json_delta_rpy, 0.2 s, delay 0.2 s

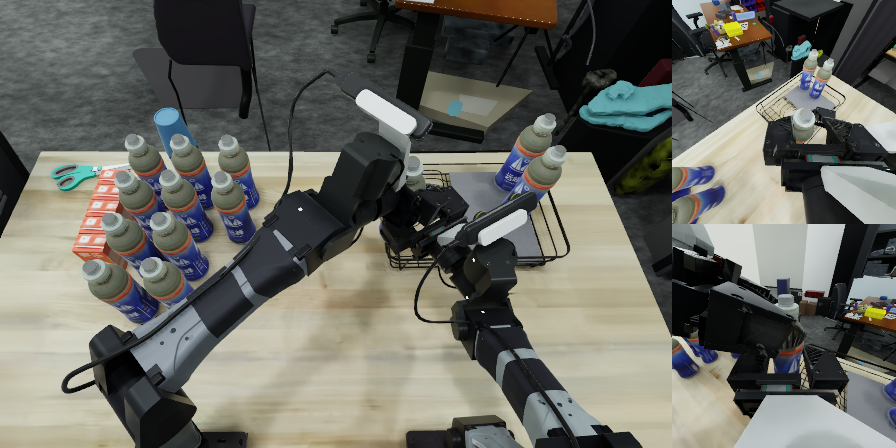R 396 -138 265, 86 50 0, 50 -86 0, 64. L 390 -148 332, 63 -63 -45, -70 -71 1, 64. Camera -2 -5 848, 50 -2 -86, -1 -100 1

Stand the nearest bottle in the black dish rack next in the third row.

{"right": {"position": {"x": 0.6, "y": -1.1, "z": -1.1}, "rotation": {"roll": 0.0, "pitch": 0.3, "yaw": 0.0}, "grip": 0.25}, "left": {"position": {"x": 2.1, "y": 1.0, "z": -0.4}, "rotation": {"roll": 0.0, "pitch": 0.2, "yaw": 0.2}, "grip": 0.17}}
